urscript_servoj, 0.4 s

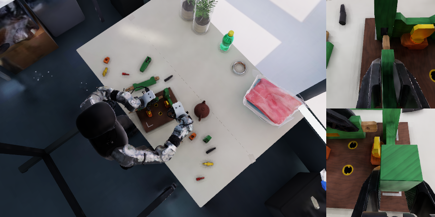R joints -50 -35 33 32 17 15 67, 348 -57 54, 15 78 -61, 98 -19 0, 26. L joints -28 31 -41 -26 -76 41 68, 300 48 48, 78 -13 -61, -17 -99 -2, 14. Camera 107 -282 1257, 15 21 -97, 79 -61 -1
servoj([-0.8641, -0.6152, 0.5774, 0.5529, 0.2955, 0.2534, 1.1682]) # right
rq_move(174) # right
servoj([-0.4835, 0.5407, -0.7187, -0.4608, -1.3277, 0.7095, 1.1871]) # left
rq_move(211) # left

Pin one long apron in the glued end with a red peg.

rq_move(255) # right
servoj([-0.5262, 0.7402, -0.5058, -0.5582, -1.5999, 0.8110, 1.1835]) # left
rq_move(255) # left
